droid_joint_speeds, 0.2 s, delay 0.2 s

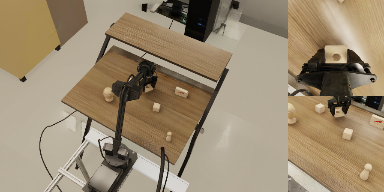R joints 11 31 -4 5 63 -48, 386 78 38, 0 6 -100, -83 55 3, 42. Camera -331 -321 1102, 50 29 -81, 50 -86 0

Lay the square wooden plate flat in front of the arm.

[-0.09, -0.51, 0.75, 0.02, -0.26, -0.01, 0.38]
